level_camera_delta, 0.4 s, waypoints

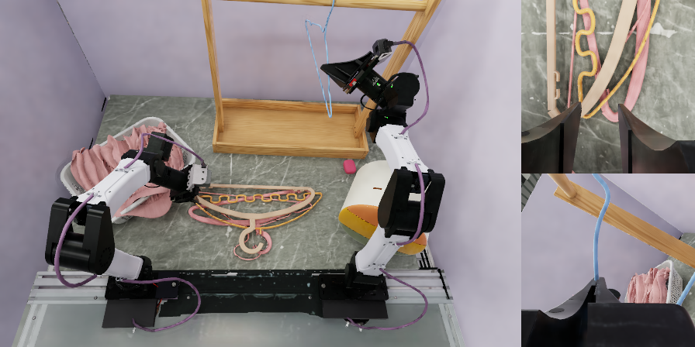R 195 535 644, -78 -27 57, 8 85 51, 3. L -155 859 439, 70 71 6, 0 8 -100, 37. Camera 966, 4 86 52, 100 -4 0

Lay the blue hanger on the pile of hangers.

R503471496500503502497 L438473498498472509512
